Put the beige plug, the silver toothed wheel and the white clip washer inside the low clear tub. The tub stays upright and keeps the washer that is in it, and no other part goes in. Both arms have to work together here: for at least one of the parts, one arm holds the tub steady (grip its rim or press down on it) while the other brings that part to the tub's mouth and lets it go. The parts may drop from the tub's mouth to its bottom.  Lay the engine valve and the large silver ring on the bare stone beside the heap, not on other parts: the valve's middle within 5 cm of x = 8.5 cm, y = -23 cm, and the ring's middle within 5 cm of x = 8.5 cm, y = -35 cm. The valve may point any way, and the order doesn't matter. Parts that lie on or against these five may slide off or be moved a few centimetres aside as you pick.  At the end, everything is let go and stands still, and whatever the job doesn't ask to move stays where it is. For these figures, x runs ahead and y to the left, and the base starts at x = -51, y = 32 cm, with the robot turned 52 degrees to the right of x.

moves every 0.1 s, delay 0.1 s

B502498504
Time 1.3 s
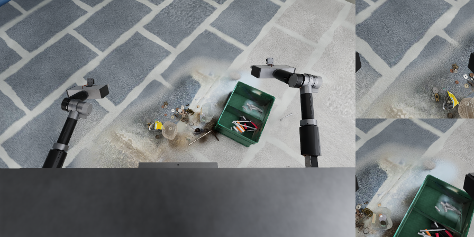C569 R602683401500568573600499502082e608644258 L390697377497571571600500505082e391647234 E500569

L503496502 B503497511
L503495502 B505496516
L503495503 B506495518
L503495503 B507494520
L503495502 B507494521
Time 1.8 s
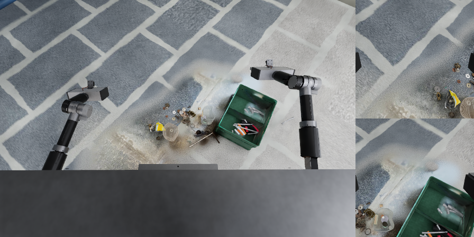C568 R600683402499568573600499502082e608644258 L389698376496571570600500506082e391647234 E500568

L503495502 B507494521
L503495503 B507494521
L503496503 B507493521
L503496503 B507493521
L502497502 B507493521
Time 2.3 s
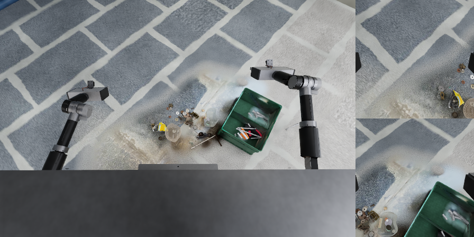C569 R610685387501568573600499500082e614646243 L398700367498571570600500503082e396649224 E500568

L502497501 B507494521
L502497501 B507494521
L501498501 B506494522
L501498501 B506494522
L501498501 B506493521
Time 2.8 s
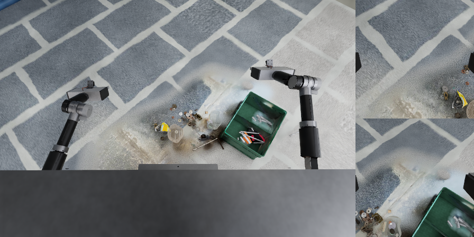C569 R609687393500568573600499501082e615648250 L397701370497571570600500505082e397651228 E500568

L501498501 B507493521
B507493521
B507494521
B507494522
B507494521
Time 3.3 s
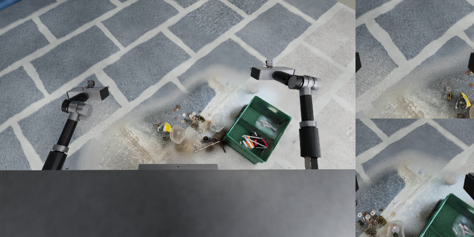C569 R609686393500568573600499500082e614647249 L398700372498571571600500504082e396649229 E500568

B507494521
B506493521
B506493521
B506493522
B507494522
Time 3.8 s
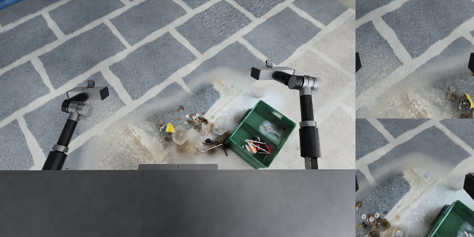C569 R606679396500568573600499501082e611640252 L395693375498571571600500504082e393643232 E500568

B507494521
B507494521
B506494521
B506493521
B506493522
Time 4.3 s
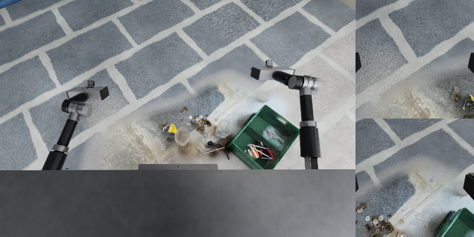C569 R607683392501568573600499500082e611644248 L395697371498571571600500504082e393646229 E500568

B507493522
B507493521
B507494521
B506494521
B506494521
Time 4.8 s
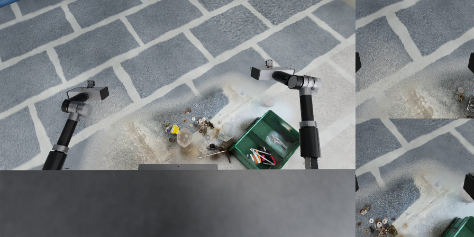C569 R609682394501568573600499499082e612643250 L397696375498571571600500503082e394646232 E500568

B506494521
B506493522
B506493521
B507493522
B507493521
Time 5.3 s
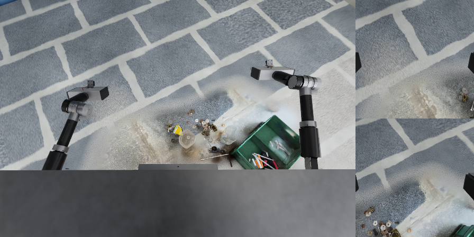C569 R605688393499568573600499502082e612649250 L394702369496571571600500505082e394651226 E500568

B507494521
B506494521
B506494521
B506493522
B506493522
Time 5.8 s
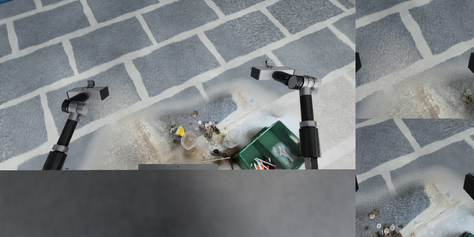C569 R605688393499568573600499502082e612649250 L394702369496571571600500505082e394651226 E500568

B506493521
B506493521
B506494521
B506494521
B506494521
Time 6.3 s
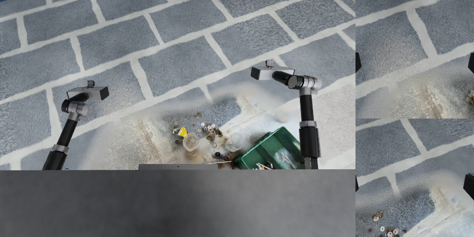C569 R606681390501568573600499499082e609642246 L394695371498571571600500503082e391644228 E500568

B506493522
B506493522
B506493522
B506493521
B506494521
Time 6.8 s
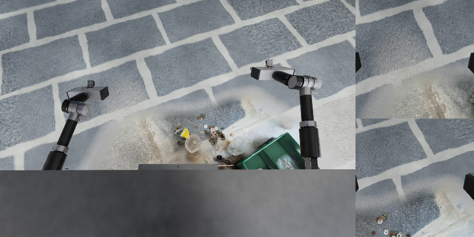C569 R603683392500568573600499501082e609644249 L392697369497571571600500505082e391646227 E500568

B506494521
B506494521
B506493521
B506493521
B506493521
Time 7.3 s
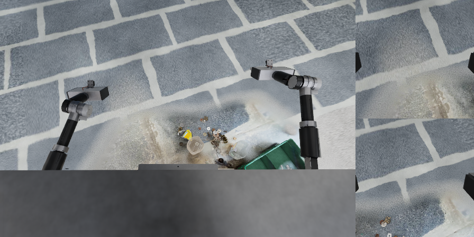C569 R606683390501568573600499500082e609644247 L394697371498571571600500503082e391647229 E500568

B506493522
B506494522
B506494522
B506494521
B506493521
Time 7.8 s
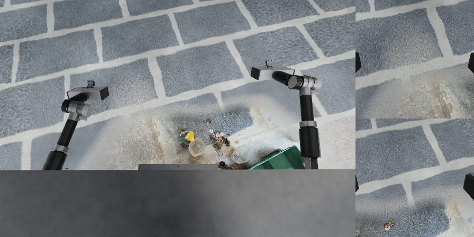C568 R605683395499568573600499502082e613644251 L395697370496571571600500506082e396647227 E500568

B506493521
B506493521
B506493521
B506494521
B506494521
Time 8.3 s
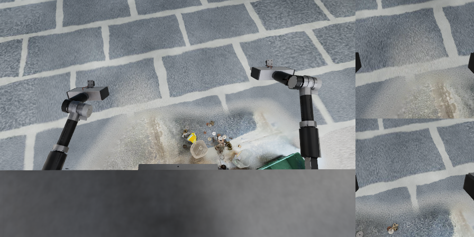C570 R604683390501568573600499500082e608644246 L392697369498571571600500503082e390647227 E500568

B506494521
B506494522
B506493522
B506493522
B506494521
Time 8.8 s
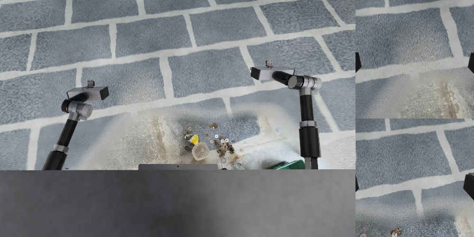C568 R608685395499568573600499502082e616646251 L398699371496571571600500505082e398648228 E500568

B506494521
B504495515
B503496510
B501498505
hold
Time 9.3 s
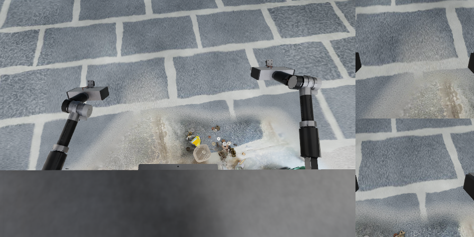C568 R609682396501568573600499500082e614643252 L398696375498571571600500504082e396646233 E500568

hold
hold
hold
R500503500e500500501
R500516499497501501500e498499503
R499533498494501501500e496499507
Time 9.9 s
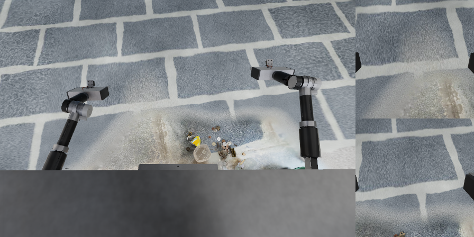C568 R610686395501569572600499499082e613643253 L398696376498571571600500503082e396646233 E500568

R498546497492501501500e495499509
R496559492490502502500e493498511
R495569486488502503500e492498512
R492575480487502503500e490497514
R489578473486502502500e490497514
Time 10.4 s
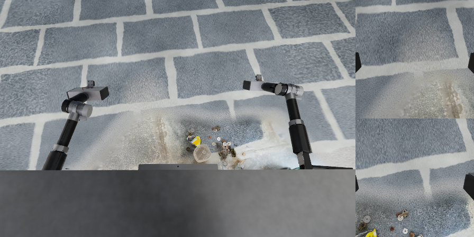C568 R608720389500583556600503496082e610642258 L398696376498571571600500503082e396646233 E500568

R487579465485501502500e490496516
R485575459485501501500e489496516
R484570453485501501500e489495516
R484564448485500501500e490495515
R485556448486500501500e491495514
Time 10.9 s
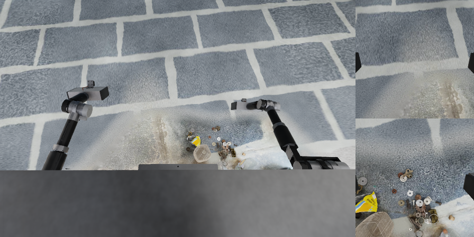C568 R600760365499595531600503493082e604641266 L398696376498571571600500503082e396646233 E500568

R485547450488500500500e491495513
R488537453489499500500e492496511
R490528460491499500500e494496509
R493518471494500500500e495497506
R496509483496500500500e497498503
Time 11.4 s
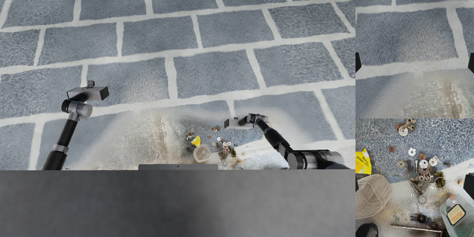C568 R595779341499599512600501494082e601639271 L398696376498571571600500503082e396646233 E500568

R497503494e499499502
hold
hold
hold
hold
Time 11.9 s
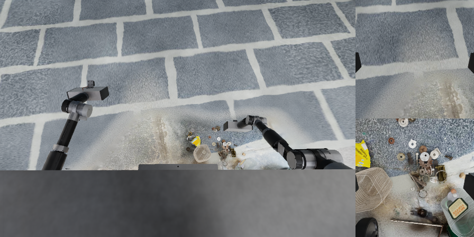C568 R594780340499599511600501494082e600637276 L398696376498571571600500503082e393647233 E500568

R500504502492500500462 L504503499500508500460
R500507502485500499462 L507506497499515501460
R500507505490500499488 L502506498500509501468
R500505515497500500500 L503507499500506501482
R500512508498500500500 L509509498500508501500
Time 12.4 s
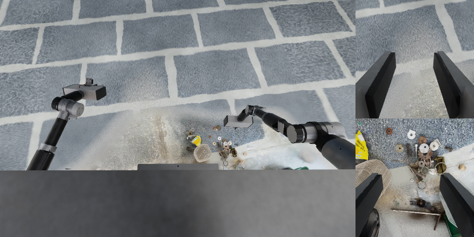C568 R592775344500600497600500493044e597628292 L399691376509571570599500488024e380645236 E500568

R500514506497501500500 L509511497500510501500
R500512505 L507509497500508500500
R500512506498500499500 L507509498500507501500
R499513505497500499500e495515510 L508509498500509501500
R499515506497501500500 L509511497500510500500
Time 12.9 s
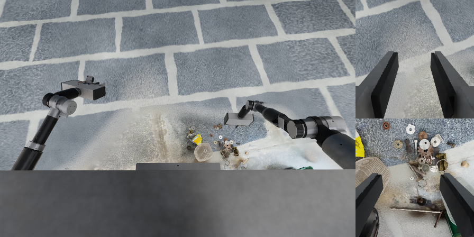C568 R587774344501600492600499494044e591628295 L399687372519571567596500472024e365644235 E500568

R500513506 L507510498500508501500
R501513505498500500500 L507509498500507501500
R500513506497500500500e497517508 L509509497500509501500
R499514507497501499500 L509511498500510501500
R500512506 L507509499500508501500
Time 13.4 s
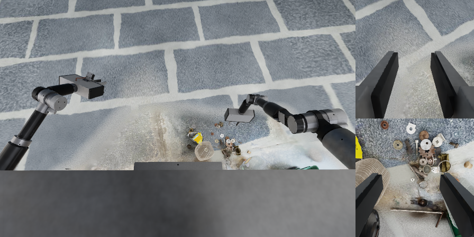C568 R585766342501599486600498491044e588623294 L402677369530572563590501456024e351636238 E500568

R500513505498500500500 L507509498500507501500
R500514506497501500500 L509509497500509500500
R501515506 L510510497499510500500
R501513505497500499500 L507509499500507501500
R500513505 L507509499500507501500
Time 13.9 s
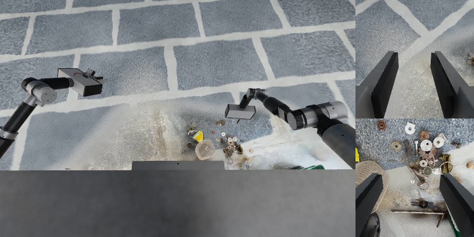C569 R590764344501598482600497491044e593624296 L412673365539572557582501443024e348634242 E500568

R499514506498500500500 L509510497500509501500
R499514506497501500500 L508510498500510501500
R500512506 L507509499500508501500
R501513506497500499500 L507508500500507501500
R500514506497501500500 L509509498500509500500
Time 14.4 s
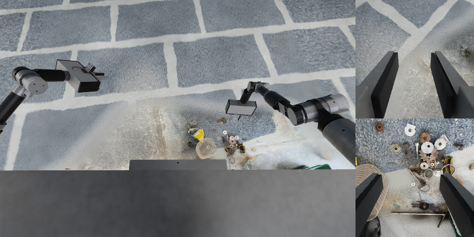C569 R592757349502598479599496490044e594621301 L419665366547573549572501430024e344627251 E500568

R500515506497501500500 L509510498500509500500
R500513505497500499500 L507509498500507501500
R500513506497500499500 L508509499500508501500
R500514507497500500500 L510510498500509500500
R500515506496501500500 L509510498500509500500
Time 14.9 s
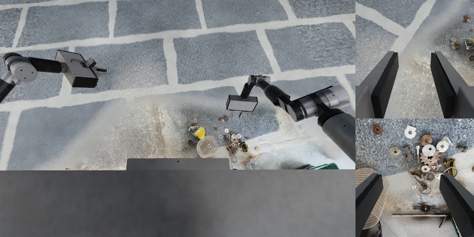C568 R596747351501597475599496488044e597614303 L429652366555574540558501419024e344617261 E500568

R501513506496501499500 L507509499500508501500e492512516
R501514506496500499500 L508508499500507501500e493512517
R500514506498500500500 L509510498500509501500
R500510505497500500500 L505506500501505500500
R500510505496500499500 L505506500501505500500
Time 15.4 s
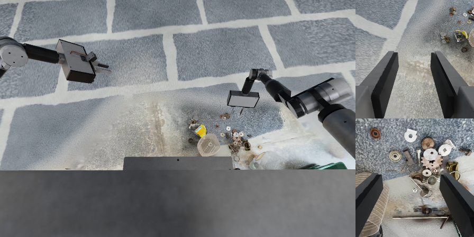C569 R589743351501596470599495486044e589616303 L426648363559574531545501411024e334614269 E500568

R500511506 L507508498500507500500
R500513506497501500500 L508507499500507500500
R500514506497501500500 L509510499500509501500
R500515506496501499500 L510510498500509501500
R500514506496501500500 L509508499500507500500
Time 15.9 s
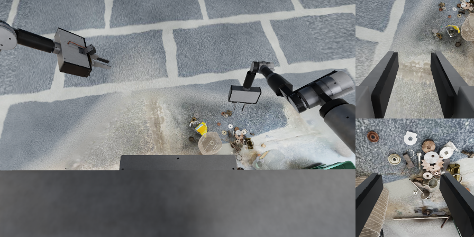C569 R591733354502594467599493486044e591609306 L433636361562575522532501405024e337606275 E500568

R500512505496500500500 L508507499500507500500
R501511505496500499500 L507507499500507500500
R500511505496500500500 L507507499500506500500
R500510505497501500500 L506506499500505500500
R500510505 L505505500500504500500
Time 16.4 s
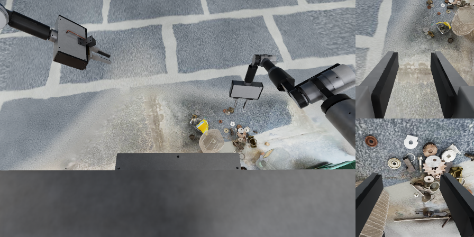C569 R588729355502593463599492486044e587609309 L433630359564575514521500402024e336605282 E500568

R500509504498500500500 L505505500500504500500
R500506503 L504505500501503500500
R500505503499500500500 L503504500501503500500
R500504502 L503503499500503500500
R499506503e500510500 L503504500500503500500
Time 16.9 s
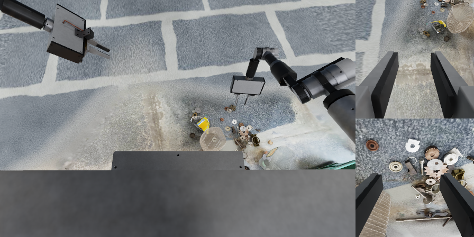C569 R592721358502592461599492486044e593604311 L440621359565575510515501401024e342599287 E500568

R500505501498500500500e500512501 L503503499500503500500
R501505501 L503503500500502500500
R500505502 L503503500500502500500e499501506
R500503502 L503502500500503500500e499498505
R500504501499501499500 L502503500
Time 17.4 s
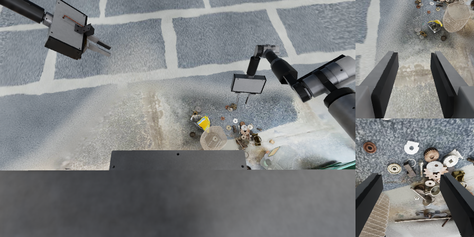C569 R593720360501591460598492485044e593606313 L443619362566575506508500400024e343599294 E500568

R500505502 L502503500500502501500
R500503502 L502502499
R499505502499500500500 L503503500501502500500
R500504501e500510502 L503503499500503500500
R500505502 L503504500
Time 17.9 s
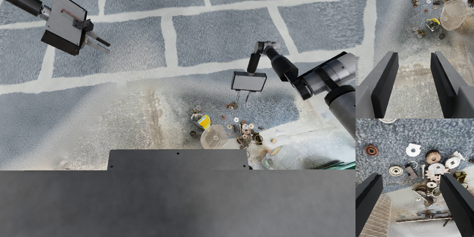C569 R591712360503591459599491487044e592599314 L442611357565576505507500400024e344591289 E500568

R501503501 L502502500500502500500
R500502501
R500502500
hold
hold
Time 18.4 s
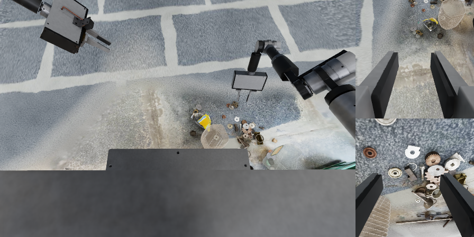C569 R591716355502591458598491484044e591604309 L442615356565576502503500400024e346598292 E500568

L506508503499499499500e504505501
L522530510497497499500e517516504
L544560515495495499500e534530507
L566587512493495499500e551543506
L584608500492495500500e565550501
L600619483493497501500e576552494
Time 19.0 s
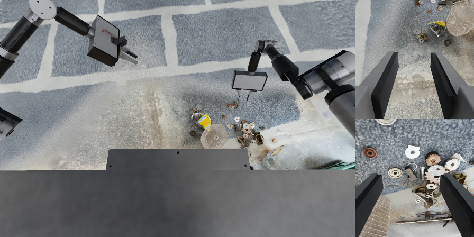C569 R591716355502591458598491484044e591604309 L469651362566575502512492401024e365612293 E500568

L611617463496500502500e584549487
L615604445500503502500e586543479
L613586434503506501500e584533474
L608562430505507500500e579523472
L591539435505507499500e566514474
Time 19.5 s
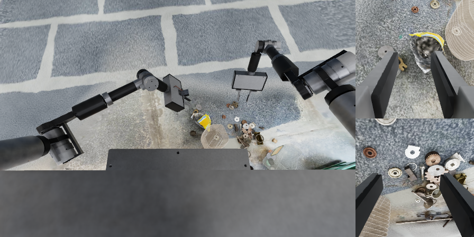C569 R591716355502591458598491484044e591604309 L527702336563577501508495400024e404631284 E500568

L570522448505507498500e550507479
L542509468503504499500e530503487
L516502486e511501495
L503501497
hold
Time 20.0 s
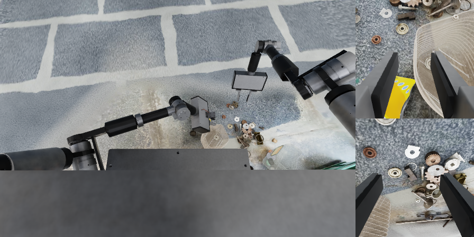C569 R591716355502591458598491484044e591605309 L547708321565576500501500400024e422634277 E500568

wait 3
R499502500500499501500e501502499
R498508498501494502500e504508495
R496516496502489504500e508516490
R492522493502485508500e509520486
R493526490503481509500e513525482
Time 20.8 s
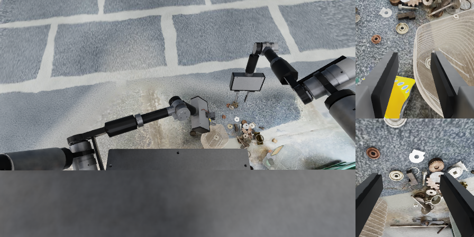C569 R589721355501592461600499499044e594610304 L547708321565576500501500400024e422634277 E500568

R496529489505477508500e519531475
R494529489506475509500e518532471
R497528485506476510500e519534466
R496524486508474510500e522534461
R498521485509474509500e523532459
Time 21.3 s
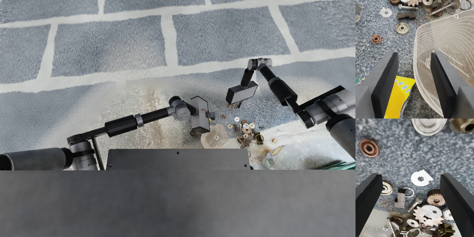C569 R585735350500597474587513547044e604625289 L547708321565576500501500400024e422634277 E500568

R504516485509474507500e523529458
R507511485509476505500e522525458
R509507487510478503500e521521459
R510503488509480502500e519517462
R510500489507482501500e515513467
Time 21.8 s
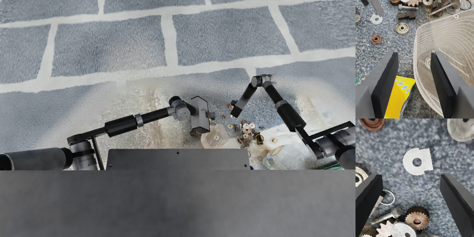C569 R588739344499600492556507583044e614638269 L547708321565576500501500400024e422634277 E500568

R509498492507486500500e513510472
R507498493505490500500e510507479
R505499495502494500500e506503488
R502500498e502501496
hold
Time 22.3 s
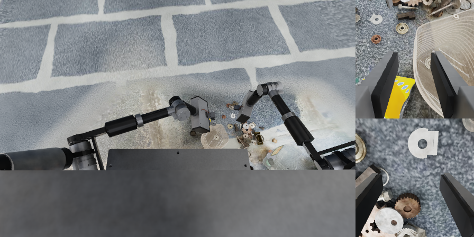C569 R591738341500600499542501591044e619641259 L547708321565576500501500400024e422634277 E500568

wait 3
R499501501 L500501501
R498501501 L501503501
R498501502 L501504500e510506486
R498501502 L502503500e512508481
R497501502 L503502498
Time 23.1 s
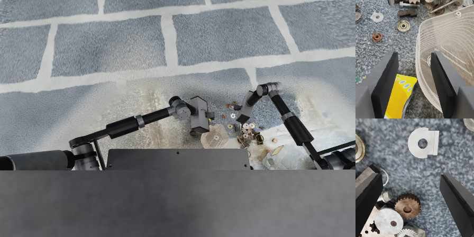C569 R591739341500600499542501591044e619641259 L547709321565576500501500400024e424635274 E500568

R497501502 L502503499
R498501502 L501504500500501500500
R498501502 L501503500e508502492
R498501502 L501503501e509503490
R498501502 L503503500
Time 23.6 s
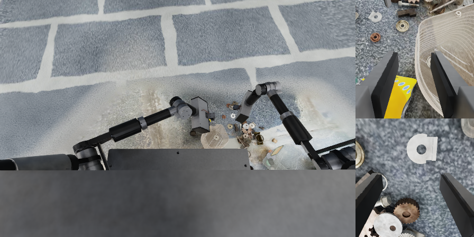C569 R590739342500600499542501591044e617641260 L548711321565576500500500400024e427636271 E500568

R498501502 L502503500
R498501502 L501503500
R497501502 L501503500
R498500501 L501502500
R499500501 L501502500
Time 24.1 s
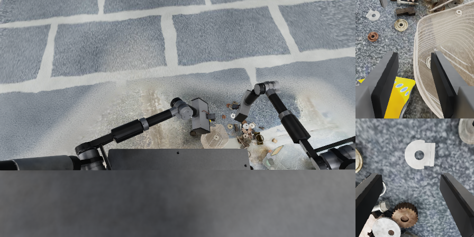C569 R589739343500600499542501591044e616641261 L548713321564576500500500400024e429636270 E500568

R499501502 L502502500
R498501502 L502503500
R498501501 L502503501
R498501502 L502503500
R498501502 L501503500
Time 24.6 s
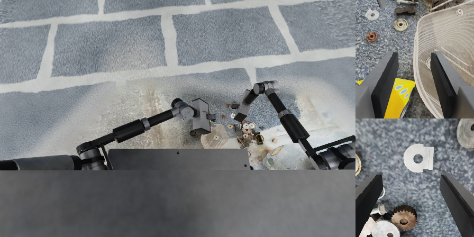C569 R588740344500600499542501591044e616641262 L549714321565576500500500400024e430636270 E500568

R498501502 L501503500
R498501501 L502503500
R498501502 L502503500
R498501502 L502503500
R498501502 L502503501
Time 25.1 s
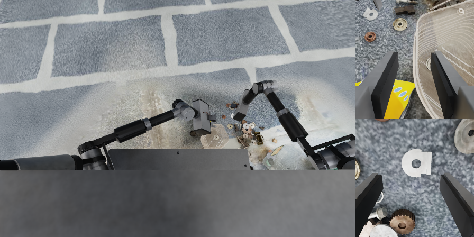C569 R587740345500600499542501591044e615641263 L550716321564576500500500400024e432635271 E500568

R498501501 L501503500
R498501501 L501502500
R498501502 L502503500
R499502501 L501502500
R500503501
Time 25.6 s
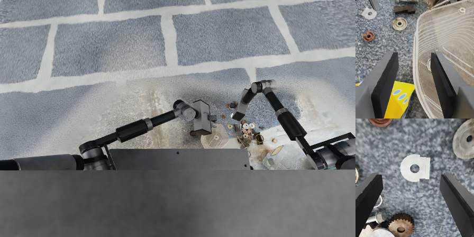C569 R586741345500600499542501591044e614640264 L551717321564576500500499400024e433635271 E500568

R500503500
R499503500
R500504500
R500504500
R500504500
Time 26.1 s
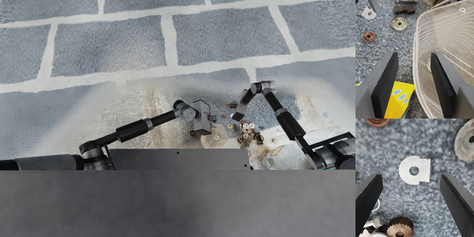C569 R586743345500600499542501591044e613640265 L551717321564576500500500400024e433635271 E500568

R499503500
R500503500
R500504500
R499504500
R499503500
